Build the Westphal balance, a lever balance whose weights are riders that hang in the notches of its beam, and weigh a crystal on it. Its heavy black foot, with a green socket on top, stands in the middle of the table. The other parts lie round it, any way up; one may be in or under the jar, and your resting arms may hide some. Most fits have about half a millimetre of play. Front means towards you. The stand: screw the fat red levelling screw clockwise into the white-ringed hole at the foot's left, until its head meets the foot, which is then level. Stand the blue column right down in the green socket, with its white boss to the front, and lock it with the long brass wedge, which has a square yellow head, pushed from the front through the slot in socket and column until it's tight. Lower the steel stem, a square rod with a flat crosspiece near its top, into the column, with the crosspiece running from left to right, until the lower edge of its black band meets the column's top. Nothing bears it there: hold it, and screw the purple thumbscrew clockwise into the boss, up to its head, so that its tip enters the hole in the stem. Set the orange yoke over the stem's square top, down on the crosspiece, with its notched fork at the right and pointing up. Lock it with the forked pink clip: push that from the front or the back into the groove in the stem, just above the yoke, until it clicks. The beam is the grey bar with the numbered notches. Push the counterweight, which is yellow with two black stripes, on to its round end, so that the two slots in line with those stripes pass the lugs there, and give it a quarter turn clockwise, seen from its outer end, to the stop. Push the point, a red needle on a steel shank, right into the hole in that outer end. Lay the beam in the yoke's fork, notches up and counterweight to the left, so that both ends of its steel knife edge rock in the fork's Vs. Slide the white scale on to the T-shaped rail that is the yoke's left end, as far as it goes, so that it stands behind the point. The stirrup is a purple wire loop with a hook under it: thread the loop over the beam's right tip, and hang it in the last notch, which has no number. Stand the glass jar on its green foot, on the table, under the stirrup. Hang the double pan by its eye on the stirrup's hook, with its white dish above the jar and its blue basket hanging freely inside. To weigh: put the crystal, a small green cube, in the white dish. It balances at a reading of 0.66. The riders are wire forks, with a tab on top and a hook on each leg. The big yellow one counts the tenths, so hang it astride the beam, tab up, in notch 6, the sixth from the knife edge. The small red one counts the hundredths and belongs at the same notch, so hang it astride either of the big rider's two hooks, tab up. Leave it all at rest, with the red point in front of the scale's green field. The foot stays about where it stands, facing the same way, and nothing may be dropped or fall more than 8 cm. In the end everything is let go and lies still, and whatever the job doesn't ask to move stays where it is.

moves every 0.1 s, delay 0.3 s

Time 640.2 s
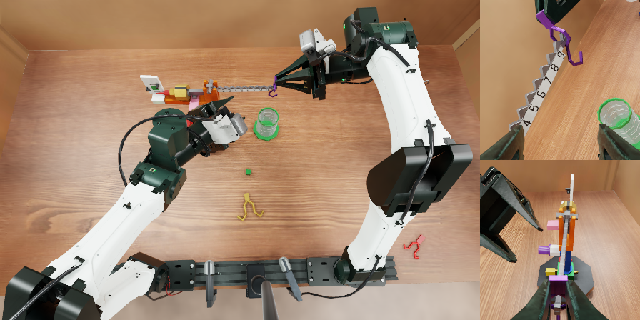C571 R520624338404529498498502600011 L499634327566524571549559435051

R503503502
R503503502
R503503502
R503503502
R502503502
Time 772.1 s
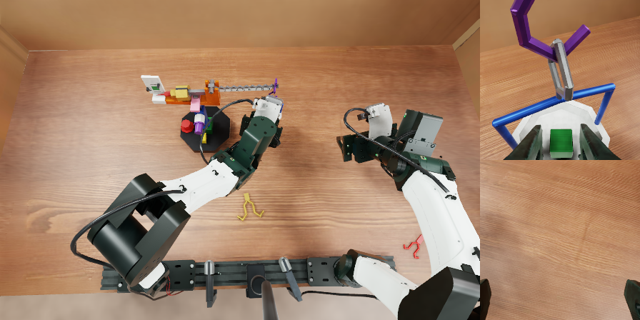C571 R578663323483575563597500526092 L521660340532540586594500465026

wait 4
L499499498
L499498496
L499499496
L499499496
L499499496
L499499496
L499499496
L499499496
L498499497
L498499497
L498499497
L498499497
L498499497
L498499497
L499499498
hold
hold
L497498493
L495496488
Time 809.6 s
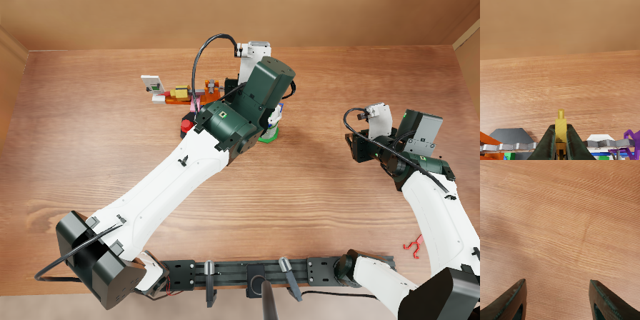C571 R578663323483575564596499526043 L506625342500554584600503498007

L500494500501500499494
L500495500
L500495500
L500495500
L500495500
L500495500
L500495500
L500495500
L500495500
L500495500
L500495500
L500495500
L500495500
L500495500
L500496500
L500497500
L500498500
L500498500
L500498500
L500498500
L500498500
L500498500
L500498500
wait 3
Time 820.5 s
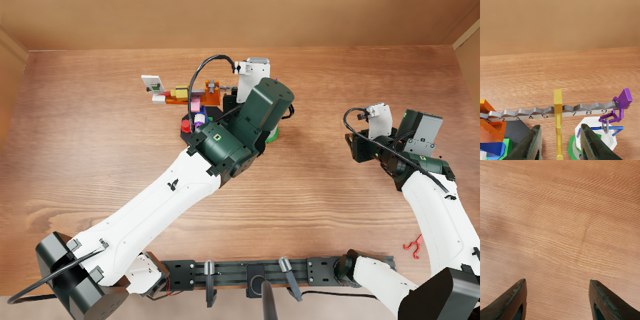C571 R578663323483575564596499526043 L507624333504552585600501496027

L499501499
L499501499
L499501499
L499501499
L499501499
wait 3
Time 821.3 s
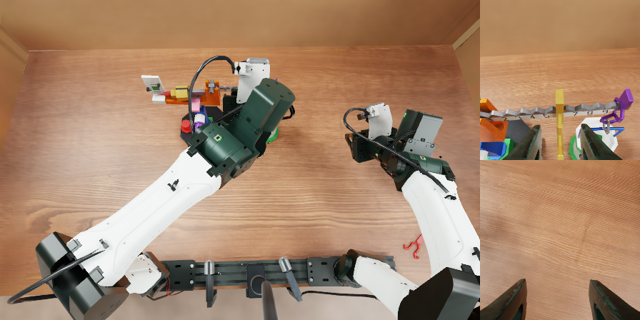C571 R578663323483575564596499526043 L506624333502552585600501497027

hold
hold
hold
R510503488494505502514
R521505476489510503514
R536504464484517504507
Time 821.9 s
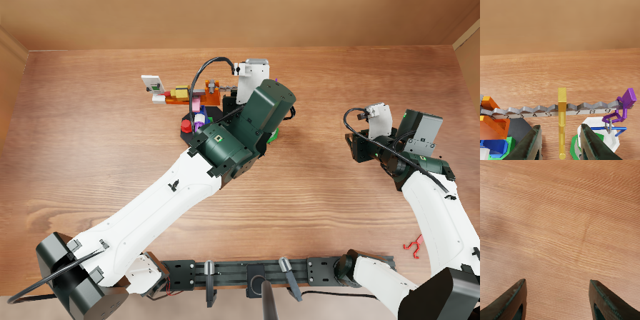C571 R578663323483575564596499526043 L506624333501552585600501498027

R546499460483522504500
R551497456482524503500
R552498455482525503500
R552501454480524503500
R552505452478524503500
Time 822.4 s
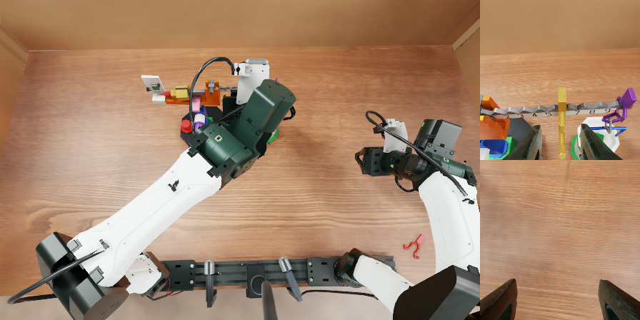C571 R588668308487588545599512506056 L506624333501552585600501498027

R553508451477523503500
R553508449476522503500
R553508448476522503500
R552508446475522503500
R552508445474522503500
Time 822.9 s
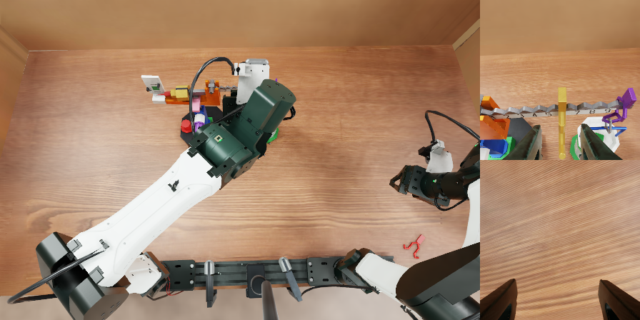C571 R609670287490598518592516465056 L506624333501552585600501498027

R552509444473522503500
R536518456479516501500
R521528467486510499500
R507521481492505498500
R499513487494502501500
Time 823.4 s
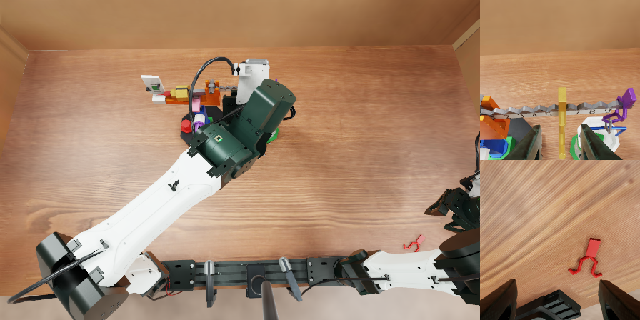C571 R628674266481598490575508435056 L506624333501552585600501498027

R496507491496501502500
R497506494497501501500
R497506494497501501500
R497505494497501501500
R496505494497501501500
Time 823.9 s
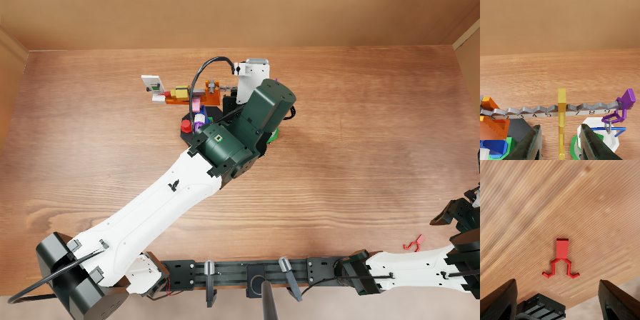C571 R632678261482597484572502430056 L506624333501552585600501498027

R497505495
R496506495
R496505495
R496505495
R496505495
R496506495
R496506495
R496505495
R496505495
R496505495
R496506495
R496506495
R497505496
R498504497
R497504497
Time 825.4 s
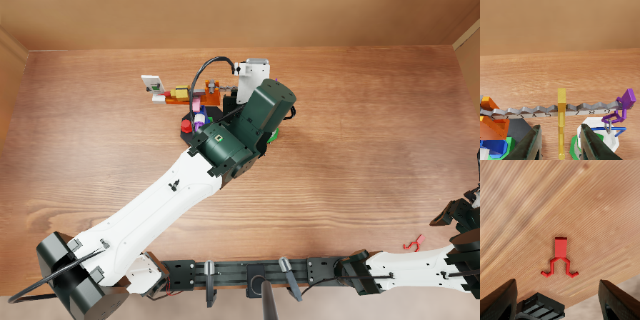C571 R632679261482597483572501430056 L506624333501552585600501498027

R498504497
R498504497
R498504497
R498504497
R497504497
R497504497
R498503498
R499502498
R499502499
R497513496
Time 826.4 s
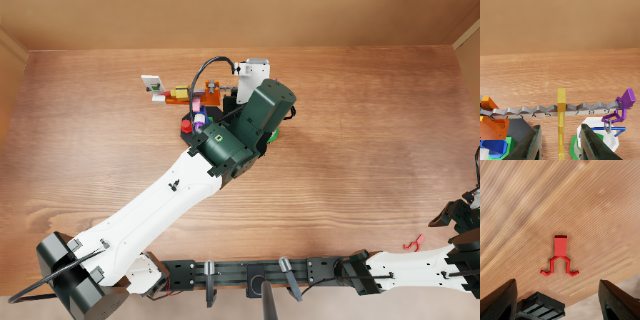C571 R632679260481597482571500430056 L506624333501552585600501498027

R496523494
R494521493498501502500
R494519493498501502500
R496517495
R495516495
R495514494
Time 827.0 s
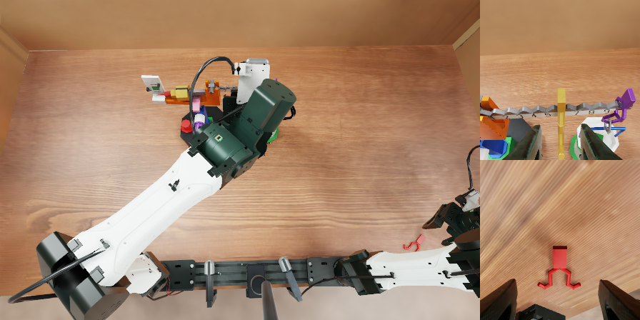C571 R631685259481596481571500429056 L506624333501552585600501498027

R496510495
R497509496
R497509496
R497510496
R496510496
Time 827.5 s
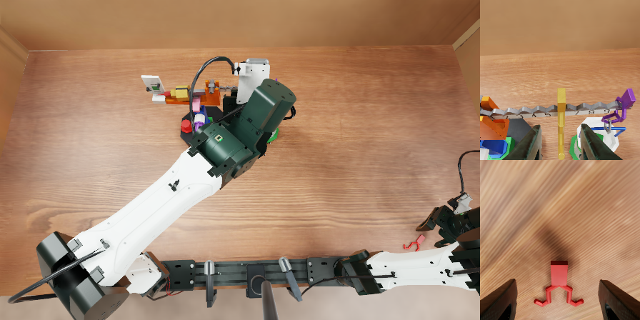C571 R630691258482596481571500429056 L506624333501552585600501498027

R497508496
R497505497
R498503497
R499502498
R499502498
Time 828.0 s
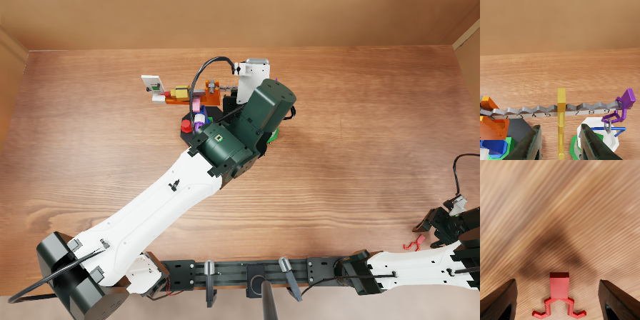C571 R629694258481596481570500429056 L506624333501552585600501498027

R499502498
R499501498
R499501498
R499501498
R498501498
R498501498
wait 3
R500500500499500500460
R500500500499500500460
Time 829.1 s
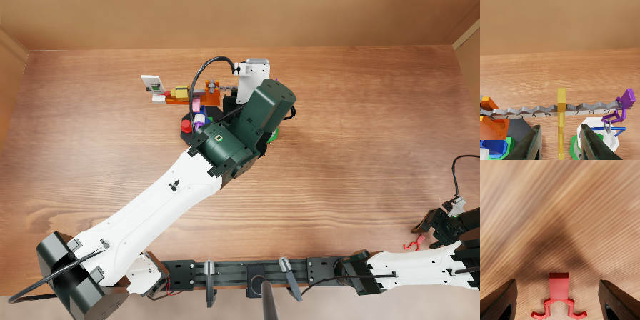C571 R629694257481596481570500429056 L506624333501552585600501498027

R500500500500500500469
R501500501500500500488
R500500501500500500494
R500500501500500500494
R500500501500500500494
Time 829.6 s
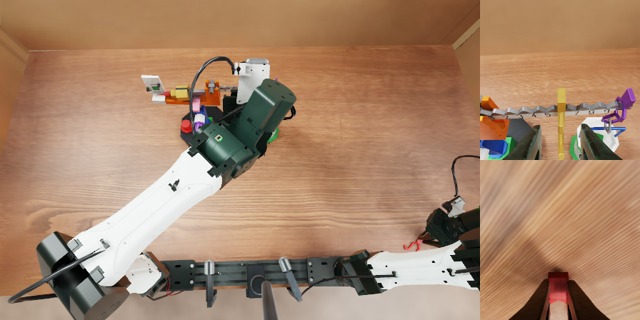C571 R629694257481596480570499429012 L506624333501552585600501498027

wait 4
R499487501 L484501497498501500500
R499473501 L469502495497501500500
R485463510507497496490 L447503489495502501500
R477456522514495489490 L430501486495503501500
R458456530520493487490 L426501483494504501500
R442463535523492490490 L429504482493507502500
R435468536525492493490 L433509482492508503500
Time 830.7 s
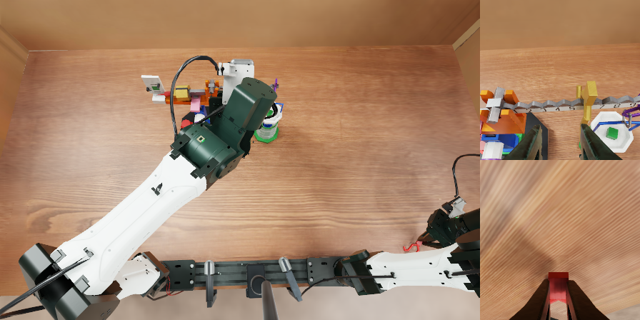C571 R626689256481596480571500429012 L496625332501555583600500498027

R434469537525492494490 L436512482492510503500
R433469536526493495490 L438512481492511502500
R432470535525494496490 L440511481492512502500
R432471533525495497490 L442510481493512501500
R432471530524497498490 L444509482494513501500
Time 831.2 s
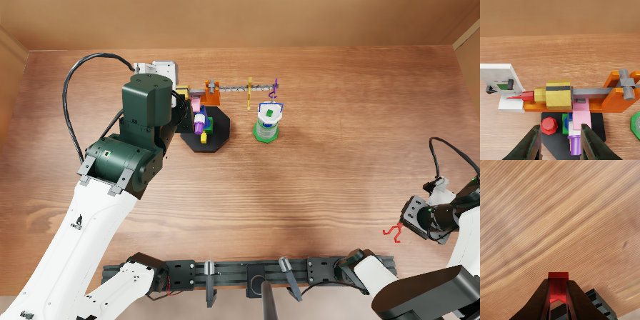C571 R604674268500600507582504443012 L462624327499562579600501500027

R434472526522499499490 L445505483495514501500
R439472526522502498490 L445500486497515501500
R445472526521505496490 L445496491498515501500
R449470526522507495490 L444496492498515501500
R453466529524508494490 L451495494500514502500
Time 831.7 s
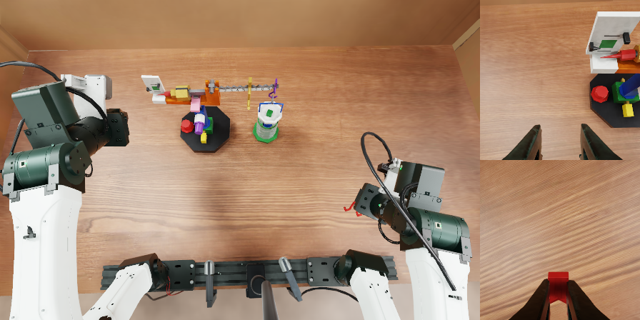C571 R574662282502591541593513466012 L432629319500572569600500499027

R454458533527507494490 L458494496502513503500
R454454536529505494490 L478494498503511503500
R452452535530503494490 L492494500504509502500
R451453534529501493490 L502494501504507501500
R450450533529499493490 L502495500504504501500
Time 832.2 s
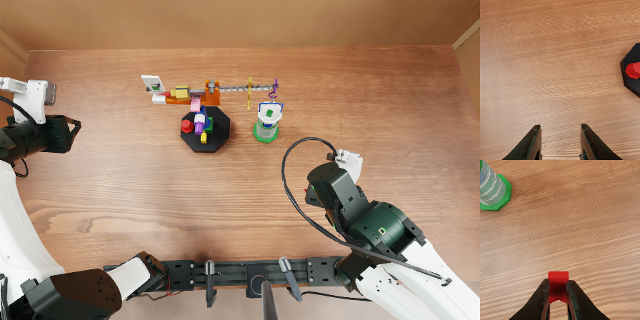C571 R548655292504579562597511479012 L408629315506578562600499492027

R449450532528498492490 L501497500503503500500
R448451530528496490490 L501498499502502500500
R448452529527495488490 L501498499
R449454527525495486490 L500498499
R465467530518497486490 L500498499
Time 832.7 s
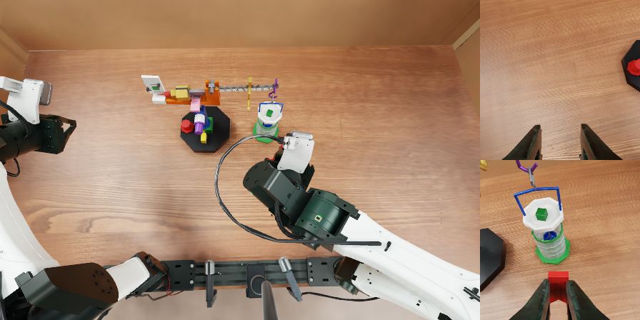C571 R523642306504553585599510489012 L407629315508577563599501486027

R481481532511498487490 L500498499
R494489522506499490490 L500498499
R500488513503500494490 L500498499
R499486505502499498490 L501498499
R498485503
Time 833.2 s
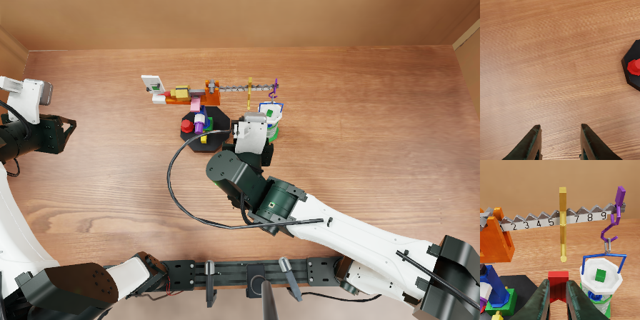C571 R505634319501529596600502498012 L407629315508577563599501486027

R498485503
R498485503502500502490
R498485503502500502490
R498485503502500503490
R499486503502500503490
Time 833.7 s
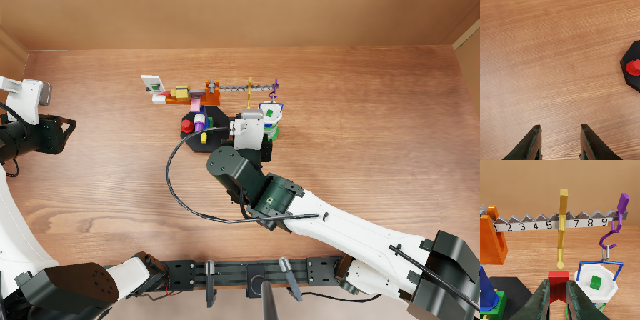C571 R505634320502528596600497498012 L407628315509576564599501485027

R499486503502500503490
R499486503502500502490
R499486503502500503490
R498486503502500503490
R498486503502500503490
R498486503502500503490
R499486503502500503490
R499486503502500503490 L500502500
R498486503502500503490
R498486503502500503490
R498486503502500503490
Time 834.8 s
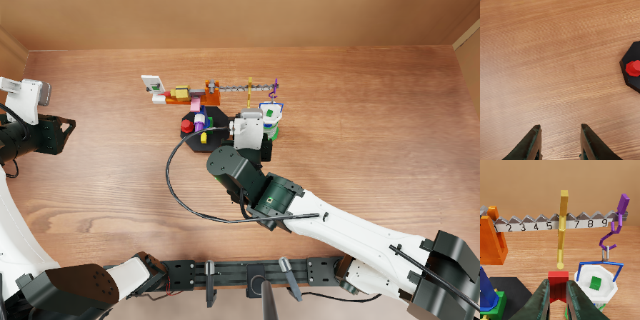C571 R505634320502528596600496498012 L407628315509576564599501485027

R498486503502500503490
R499486503502500503490
R499488502
R499492501
R499493501
R500493501
R500494500
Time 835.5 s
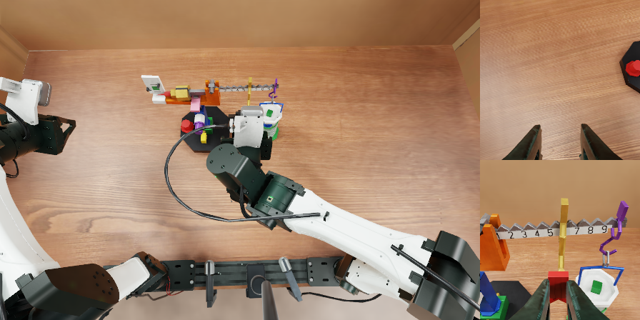C571 R505633321502528596600498498012 L407628315509576564599501485027

R500494500
R500494500
R499494500
R499494500
R499494500
R500494500
R500494500
R500495500
R500495500
R501496505
R502497509501501501490
R503500511
R501503511
R499506508
R498508507
R497508508
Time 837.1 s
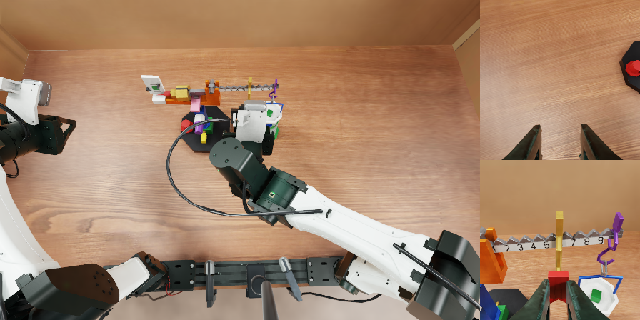C571 R506630323503526597600500497012 L407628315509576564599501485027

R498507507
R498508508
R497508508
R497508508
R497507505
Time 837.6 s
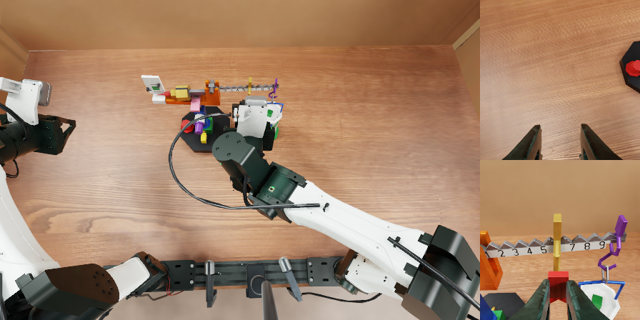C571 R506631326503526597600500497012 L407628315509576564599501485027

R498505503
R498504502
R498504502
R498504501
R498504501
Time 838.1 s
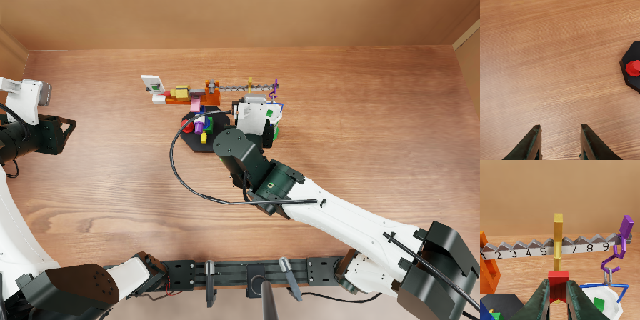C571 R506632328503526596600499497012 L407628315509576564599501485027

R498504501
R498503501
R498503501
R498503501
R499503501
R499504501
R499503501
R499504501
R499504501
R499504501
R499504501
R499504501
R499503500
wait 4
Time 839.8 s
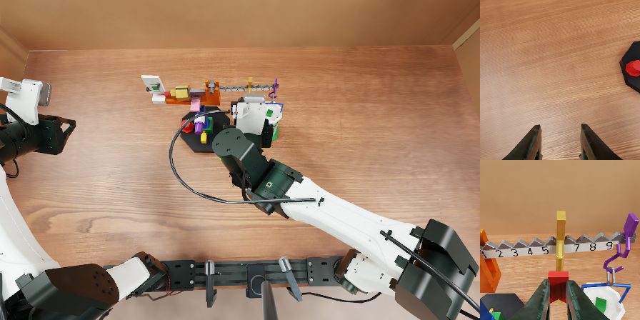C571 R505633328503527596600499497012 L407628315509576564599501485027

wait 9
R500502504
R500504507
R501504507
R501503507
R501502508
R501502508
R501502509
R500501509
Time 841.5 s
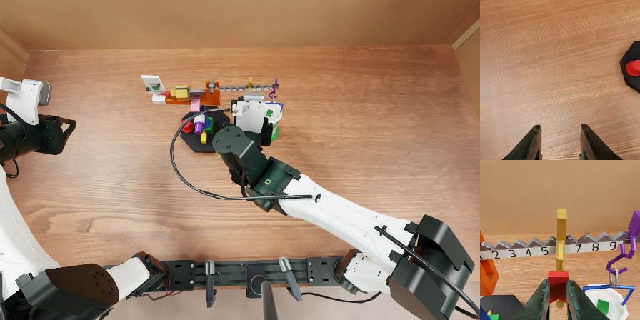C571 R505635330503527596600499497012 L407628315509576564599501485027

R500501509
R499500506
R499499503
R499497502
R500497502
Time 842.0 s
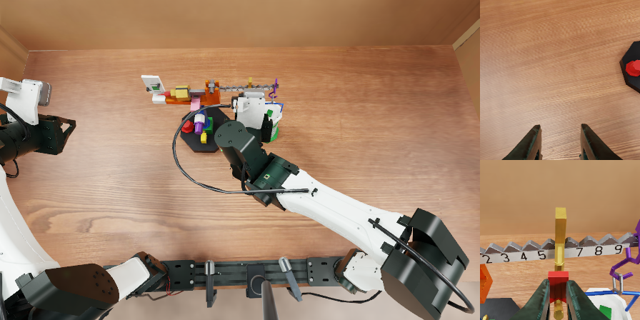C571 R506637333503527596600499497012 L407628315509576564599501485027

R500497502
R500497502
R500497502
R500497502
R500497502
R500498501
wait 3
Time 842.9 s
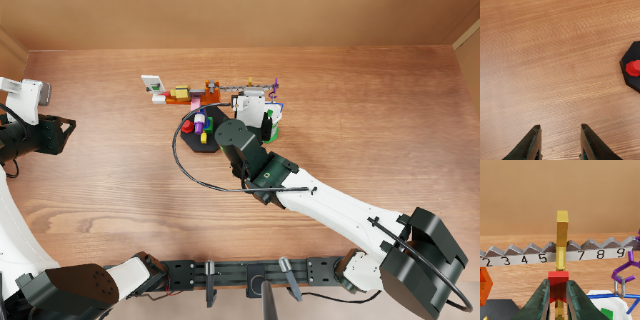C571 R506636334503527596600499497012 L407628315509576564599501485027

R500502500
R500504500
R500505500
R501506500
R501506499
R502505499
R501505499
R501505499
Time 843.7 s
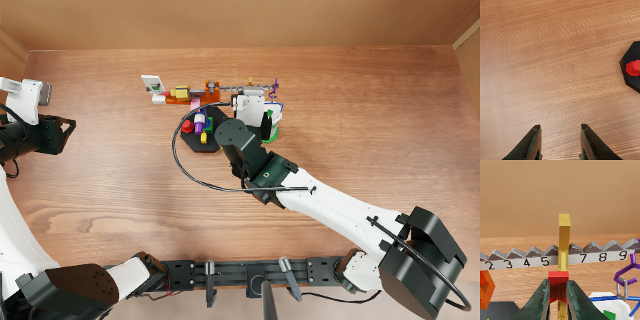C571 R505636334503526597600500497012 L407628315509576564599501485027

R502505499
R502505499
R501505499
R501505499
R501505499
R501505499
R501505499
R501505499
R501505499
R502504499
R502504499
R502504499
R502504499
R502504499
R501504499
R501504499
R501503499
R501503499
R501503499
R501503499
R501503499
R501502499
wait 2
R500502500
R500506500
R500506500
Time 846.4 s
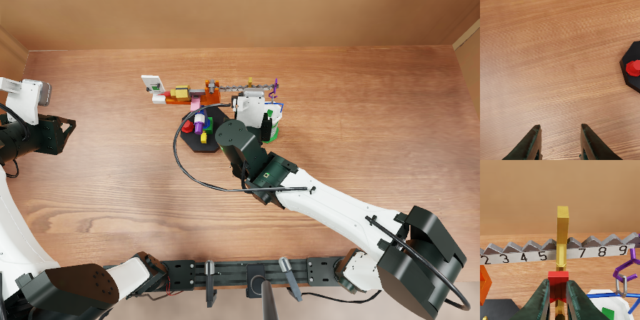C571 R506637334503527596600499497012 L407628315509576564599501485027

R500505500
R500503500
hold
hold
hold
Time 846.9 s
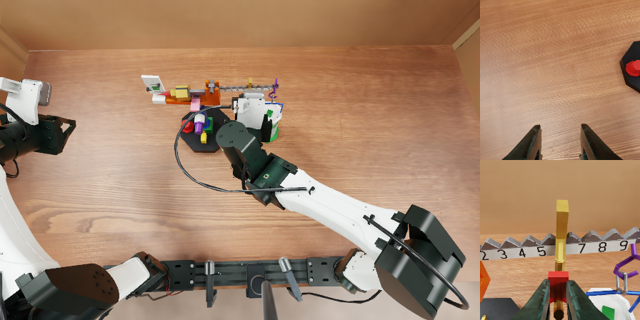C571 R506638334503527596600499497012 L407628315509576564599501485027

hold
R499501501499500500522
R499501501500500500522
R499500500500500500516
hold
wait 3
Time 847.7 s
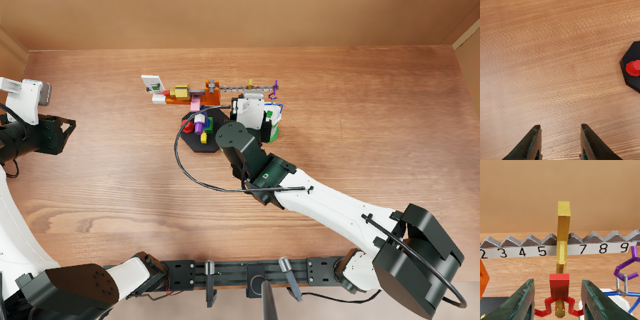C571 R506639334503527596600499497032 L407628315509576564599501485027

hold
hold
hold
R500498498
R500497496
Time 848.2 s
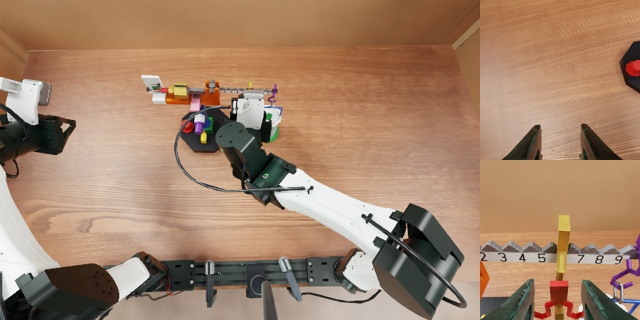C571 R506639334503527596600499497032 L407628315509576564599501485027

R500497496
R500497496
R501497497
R501497497
R501497497
R502497498
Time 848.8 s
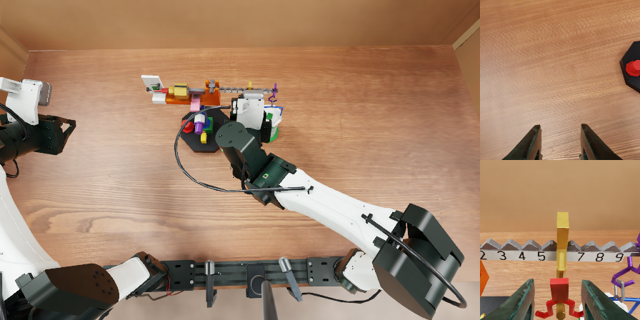C571 R506639334503527596600498497032 L407628315509576564599501485027

R502497498
R501497497
R501496497
R501497497
R501497497
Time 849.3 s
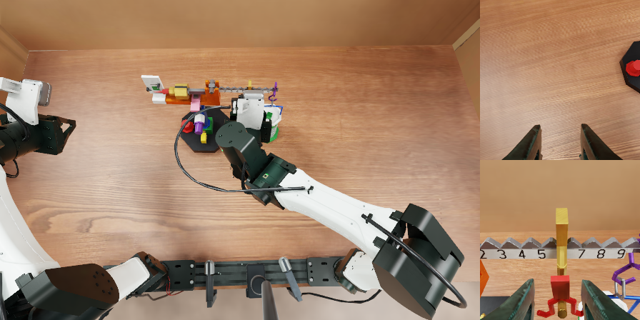C571 R506639334503527596600498497032 L407628315509576564599501485027

R501497497
R502497498
R502497498
R502497498
R501497497
R501497497
R502496498
R502496498
R501496498
R501496498
R501496498
R501496498
R501496498
R501496498
R501496498
R500496498
R500497498
R500498499
R499499499
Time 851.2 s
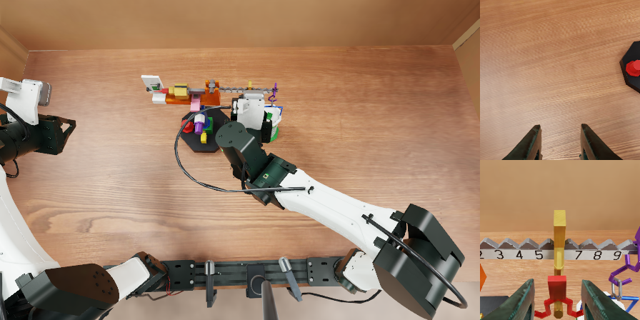C571 R506639334504527596600498497032 L407628315509576564599501485027

R499499499
R499497492
R499495486
R499494483
R499494489
R500496491
R500498492
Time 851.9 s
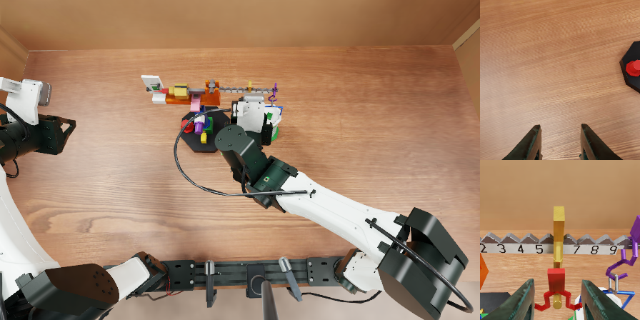C571 R506639331504527596600497497032 L407628315509576564599501485027

R499498490
R499496490
R500496490
R500497491
R500498494
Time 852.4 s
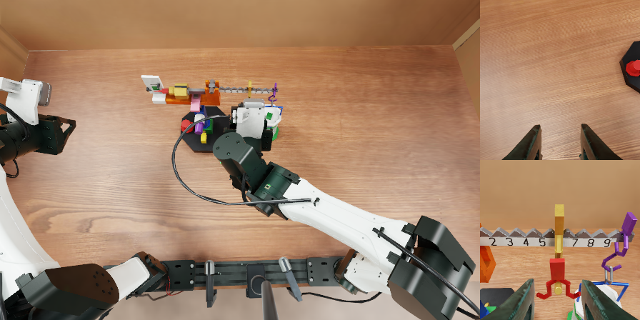C571 R506637327504527596600498497032 L407628315509576564599501485027

R500499496
R500499498
R499500498
R499499498
R499499498
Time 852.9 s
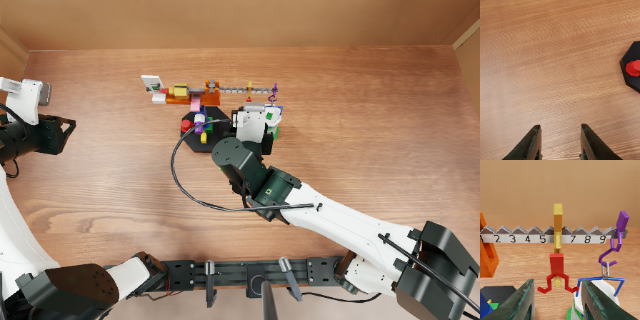C571 R506636325504527596600498497032 L407628315509576564599501485027

R499499498
R499499498
R499499498
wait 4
R509500492500496500500 L507503498507505497500
R519499484499493500500 L514507497514510494500
R530496473499487501500 L526510493523518489500
R535493468500482501500 L537504492531524487500
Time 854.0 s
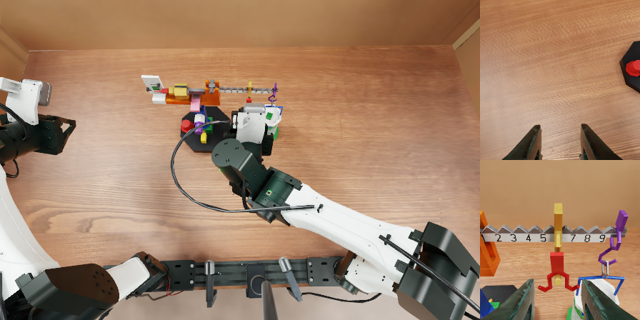C571 R506637324504527596600498497032 L407628315509575565599501485027

R539496464499479499500 L545501491537529485500
R539498465499478498500 L549499490540531484500
R536500464499476497500 L545496491537529485500
R533501463499475497500 L539491490534525487500
R525500467499476498500 L526488493524517491500
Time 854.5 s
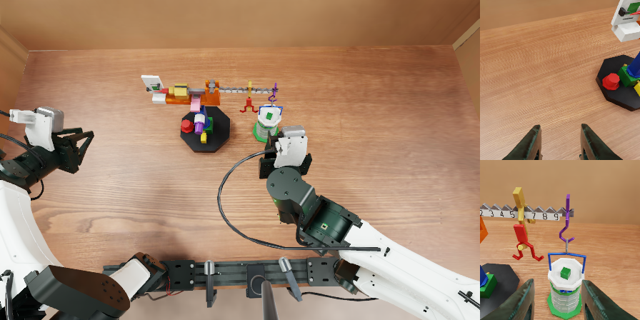C571 R523634310488527596599501512032 L414638313533552579594494465027

R515499471500477498500 L515489494514511494500
R500500483500481498500 L507490497509506497500
R490503491499485498500 L503492499507503500500
R487504497498489497500 L501491500506502501500
R491504499498493498500 L502494498503501499500
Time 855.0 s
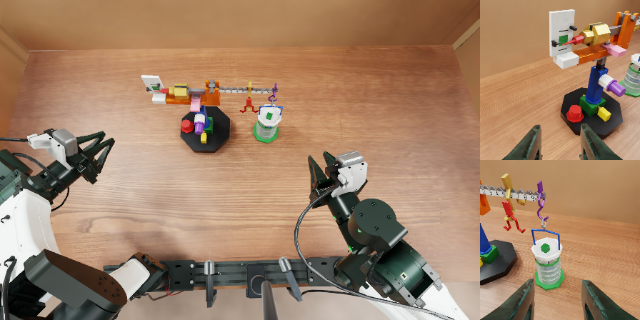C571 R542633297471526592595502530032 L425639311556522580582495443027

R495503500499496498500 L502495498
R496503501499497498500 L502495498
R497502501 L502495498
R497503501 L502495498
R497502501 L502495498
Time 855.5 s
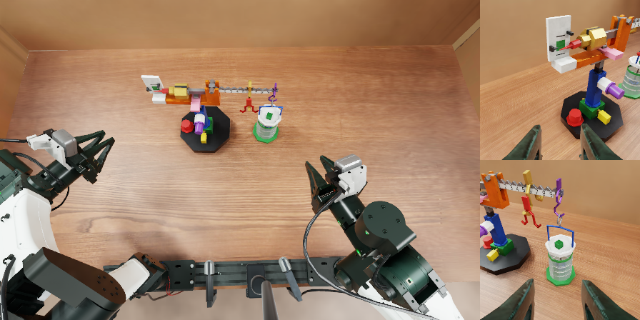C571 R540633295462527589592502539032 L425638311557520580581498442027

R497502502 L502495498
R497502502 L502495498
R497502501 L502495498
R497502502 L502496498
R498502502 L501497498
R498502502 L501497499
R498502502 L501497499
R498502502 L501498499
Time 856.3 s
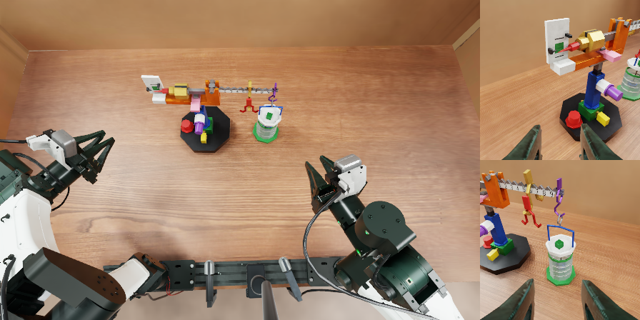C571 R540633295462527589592501539032 L425637311558519579581498441027

R498502502 L501498499
R497502501 L501498499
R498501501 L501498499
R498501501 L501498499
R498501501 L501498499
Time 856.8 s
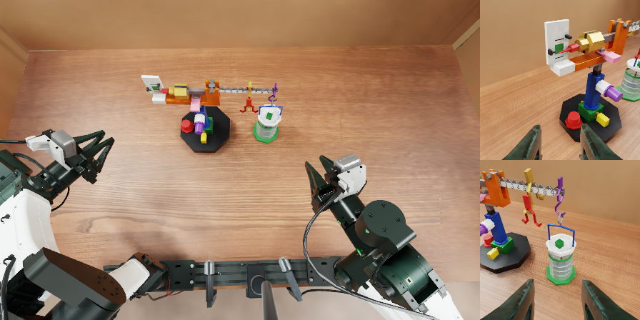C571 R540633295461527588592501540032 L425637311558518579581498441027

hold
R499501501
hold
hold
hold
